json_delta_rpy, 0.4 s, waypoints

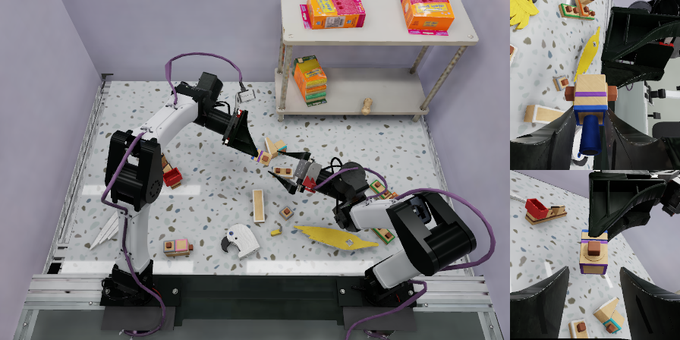R 294 -44 184, 37 92 10, 77 -37 52, 54. L 326 15 183, -27 -92 -29, -57 -9 82, 31. Camera -170 15 961, 49 0 -87, 0 -100 1

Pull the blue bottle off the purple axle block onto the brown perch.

{"right": {"position": {"x": 11.3, "y": 13.1, "z": -11.3}, "rotation": {"roll": -1.1, "pitch": 2.4, "yaw": -1.5}}, "left": {"position": {"x": 1.5, "y": -0.3, "z": 1.8}, "rotation": {"roll": -0.3, "pitch": -0.7, "yaw": 0.0}, "grip": 0.00}}
